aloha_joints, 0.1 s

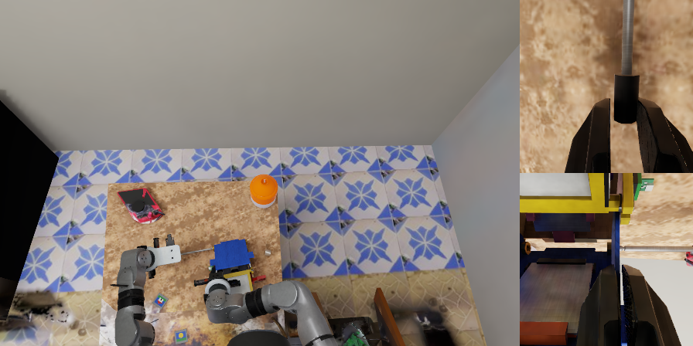R joints -89 4 102 13 -54 21 71, 285 114 94, 70 12 -70, -17 99 0, 3. L joints -46 57 -31 44 9 -9 -66, 329 270 58, 26 -25 -93, -96 -16 -23, 14. Camera 73 13 1146, 44 -3 -90, -3 -100 2
[-0.805, 0.999, -0.539, 0.764, 0.162, -0.154, -1.146, 0.17, -1.549, 0.063, 1.782, 0.234, -0.947, 0.370, 1.248, 0.03]

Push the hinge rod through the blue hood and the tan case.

[-0.791, 0.996, -0.540, 0.701, 0.161, -0.101, -1.141, 0.00, -1.548, 0.060, 1.783, 0.233, -0.947, 0.370, 1.252, 0.00]
